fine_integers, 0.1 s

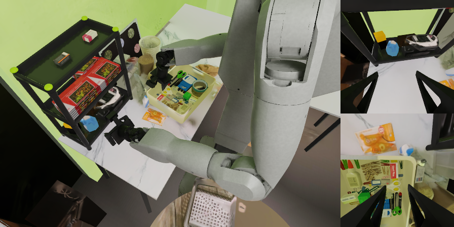R 453 -54 123, 14 9 -99, 97 -19 12, 49. L 516 289 146, 84 -18 -51, -21 -98 1, 89. Camera 47 654 1022, 25 -52 -82, -90 -44 0
45255,-5444,12312,23940,19866,2486,4928,51641,28855,14646,26234,-2722,14967,8853

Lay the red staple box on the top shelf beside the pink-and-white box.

45032,-5219,11273,23936,20052,2447,5068,51639,28849,14645,26232,-2723,14968,9000
